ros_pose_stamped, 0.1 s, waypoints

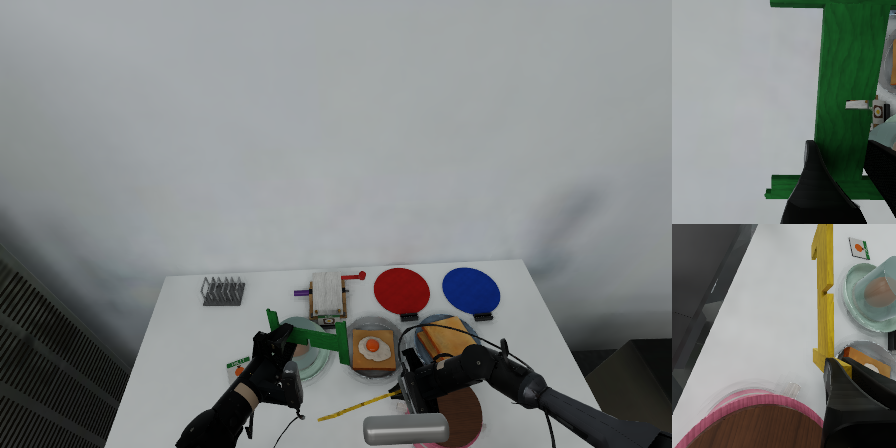R 178 -64 154, 8 63 -77, 92 25 31, 6. L 246 153 292, 85 -48 -24, -30 -6 -95, 40. Camera -101 59 959, 70 -2 -71, -5 -100 -2
right_pose: {position: {x: 0.1779, y: -0.0641, z: 0.1545}, orientation: {x: -0.531, y: -0.776, z: -0.303, w: 0.153}}
right_gripper: {position: 0.0058}
left_pose: {position: {x: 0.2462, y: 0.1530, z: 0.2921}, orientation: {x: -0.461, y: 0.637, z: -0.561, w: 0.259}}
left_gripper: {position: 0.0396}

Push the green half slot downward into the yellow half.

right_pose: {position: {x: 0.1696, y: -0.0651, z: 0.1459}, orientation: {x: -0.529, y: -0.783, z: -0.286, w: 0.162}}
right_gripper: {position: 0.0000}
left_pose: {position: {x: 0.2078, y: 0.1028, z: 0.2930}, orientation: {x: -0.291, y: 0.703, z: -0.599, w: 0.249}}
left_gripper: {position: 0.0000}
